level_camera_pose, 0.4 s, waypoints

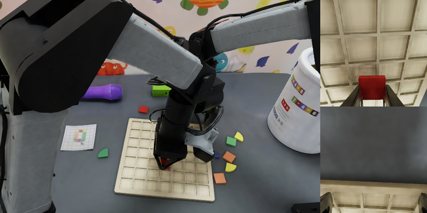R 115 499 445, -6 99 -15, 100 5 -6, 84. L 40 490 312, -13 98 -12, -4 -13 -99, 24. Camera 521, 5 70 71, 100 -6 0
R529625361494599485600505494084 L510622328487598488496487401024

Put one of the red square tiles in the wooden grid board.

R532631359499598480600500495084 L510624329487598487496487401019
